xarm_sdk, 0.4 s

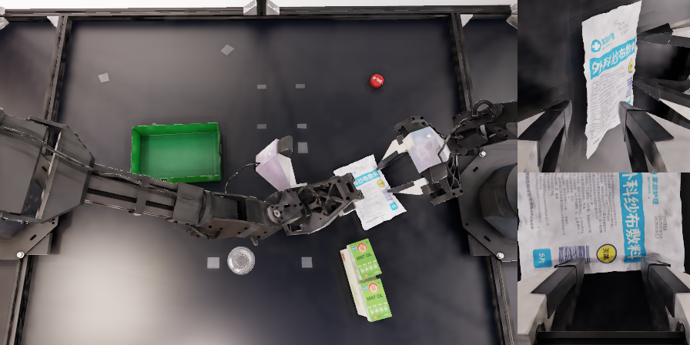R 50 -241 17, -20 55 -81, 94 35 1, 41. L 8 -154 32, 29 -70 -65, 26 -59 76, 34. Camera -131 -4 693, 27 1 -96, 0 -100 -1
right.set_servo_cartesian([50.5, -240.7, 17.4, 179.5, -35.6, 110.9])
right.set_gripper_position(574)
left.set_servo_cartesian([7.8, -154.0, 31.9, 130.4, 0.7, 23.2])
left.set_gripper_position(473)

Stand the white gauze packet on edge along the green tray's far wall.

right.set_servo_cartesian([50.7, -240.8, 17.4, 179.5, -35.6, 111.0])
right.set_gripper_position(568)
left.set_servo_cartesian([8.0, -150.3, 15.5, 131.6, 0.1, 23.3])
left.set_gripper_position(483)
